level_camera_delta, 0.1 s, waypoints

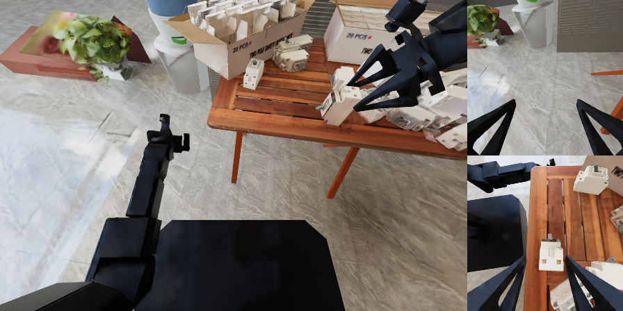R 247 206 260, -57 82 7, 16 2 99, 64. L -237 515 391, -6 55 83, 99 12 -1, 99. Base. Camera 286, 1 86 50, 100 -1 0

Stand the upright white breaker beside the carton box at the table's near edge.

R508489494501501500501 B500500500
